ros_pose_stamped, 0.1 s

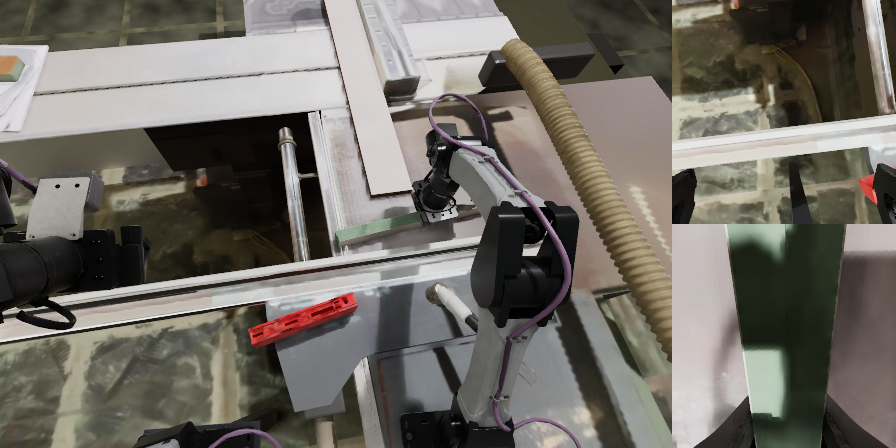R 432 -249 -4, -1 0 -100, -98 -20 1, 26. L 271 277 278, 49 1 -87, 1 -100 0, 90. Camera 94 5 708, 42 -6 -90, -7 -100 3
right_pose: {position: {x: 0.4320, y: -0.2493, z: -0.0036}, orientation: {x: 0.774, y: -0.633, z: -0.004, w: 0.004}}
right_gripper: {position: 0.0256}
left_pose: {position: {x: 0.2713, y: 0.2768, z: 0.2781}, orientation: {x: -0.968, y: -0.003, z: -0.251, w: 0.003}}
left_gripper: {position: 0.0896}

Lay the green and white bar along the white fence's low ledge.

right_pose: {position: {x: 0.4157, y: -0.2367, z: 0.0541}, orientation: {x: 0.758, y: -0.652, z: -0.009, w: 0.008}}
right_gripper: {position: 0.0149}
